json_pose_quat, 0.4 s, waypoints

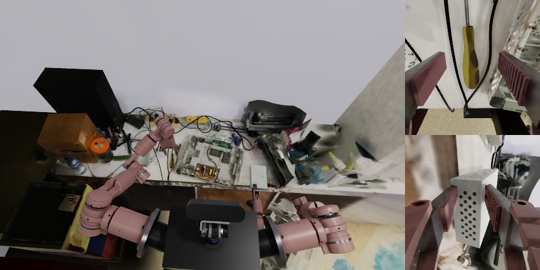R 297 -252 27, 94 -3 -34, 34 -1 94, 31. L 470 256 72, -2 -5 -100, 5 -100 5, 59. Camera -154 25 1254, 55 3 -84, 6 -100 0
{"right": {"position": [0.297, -0.252, 0.027], "rotation": [0.413, 0.589, 0.570, 0.397], "gripper": 0.031}, "left": {"position": [0.470, 0.256, 0.072], "rotation": [0.025, 0.999, 0.027, -0.009], "gripper": 0.059}}

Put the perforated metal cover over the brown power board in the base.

{"right": {"position": [0.314, -0.237, 0.113], "rotation": [0.341, 0.492, 0.655, 0.462], "gripper": 0.000}, "left": {"gripper": 0.060}}
